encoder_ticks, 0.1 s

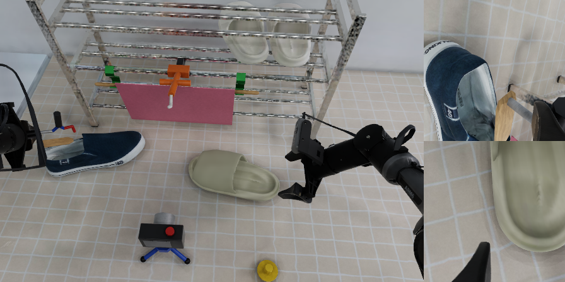R joints 4 114 -81 42 59 -95, 405 -138 87, 11 59 -80, 98 -20 -1, 99. L joints 26 95 -70 -26 29 -57, 423 469 162, 67 12 -73, 72 16 68, 15. Camera 10 11 764, 58 5 -81, 8 -100 0
2090,3348,1128,2526,2716,966,99,2349,3133,1254,1757,2374,1399,15

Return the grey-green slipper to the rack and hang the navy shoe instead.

2091,3349,1130,2522,2712,968,99,2349,3133,1254,1757,2374,1399,0
